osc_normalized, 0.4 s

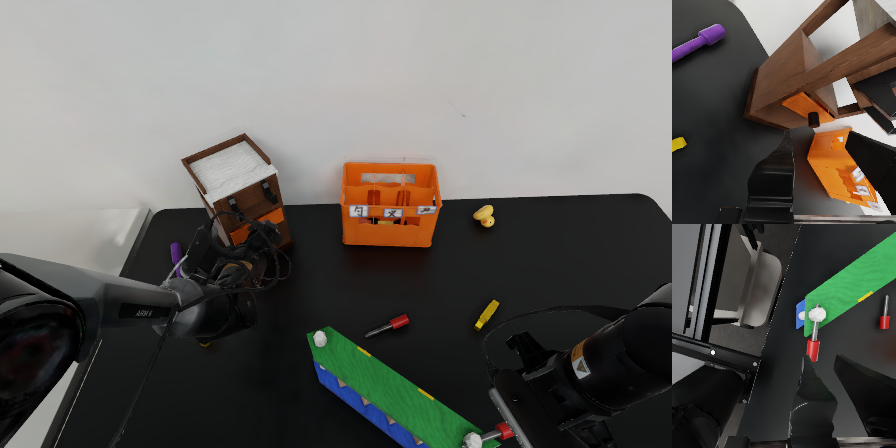R 123 -164 158, -7 18 -98, 95 32 -1, 29. L 419 195 129, 87 1 -50, 42 -57 71, 67. Camera 27 36 628, 65 3 -76, -1 -100 -4

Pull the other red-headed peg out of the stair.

[-0.002, 0.023, -0.101, -0.005, 0.000, 0.002, 0.41, 0.000, 0.000, 0.000, 0.000, 0.000, 0.000, -0.37]
